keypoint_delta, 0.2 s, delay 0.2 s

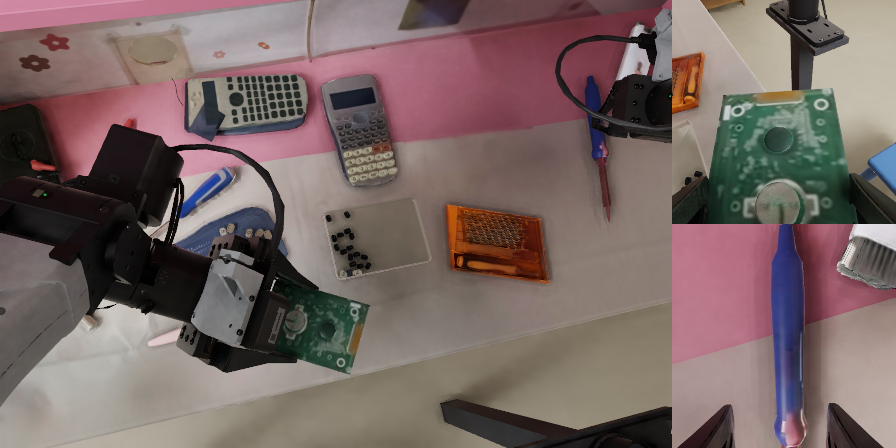R 428 525 298, 2 96 29, 100 0 -7, 46. L 7 451 33, 87 43 -23, -27 4 -96, 66. Camera 582, 10 96 27, 99 -10 0

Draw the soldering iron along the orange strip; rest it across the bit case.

R503510517503503494494502496 L504506502496516530482515449
